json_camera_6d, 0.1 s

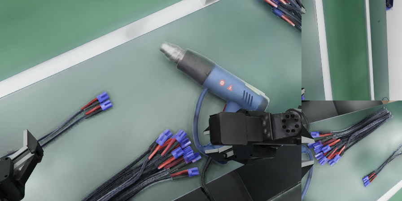R 120 78 711, -52 20 83, -4 -98 22, 30. L -258 66 625, -25 -61 75, 95 -31 7, 107. Camera 845, 0 -25 -97
{"right": {"position": [0.120, 0.078, 0.711], "rotation": [-0.850, -0.078, -0.520, -0.042, -0.976, 0.215], "gripper": 0.030}, "left": {"position": [-0.258, 0.066, 0.625], "rotation": [-0.188, -0.732, -0.655, 0.950, -0.305, 0.069], "gripper": 0.107}}

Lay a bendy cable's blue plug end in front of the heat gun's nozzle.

{"right": {"position": [0.113, 0.104, 0.724], "rotation": [-0.863, 0.006, -0.505, -0.138, -0.965, 0.224], "gripper": 0.028}, "left": {"position": [-0.258, 0.066, 0.625], "rotation": [-0.188, -0.732, -0.655, 0.950, -0.305, 0.069], "gripper": 0.107}}
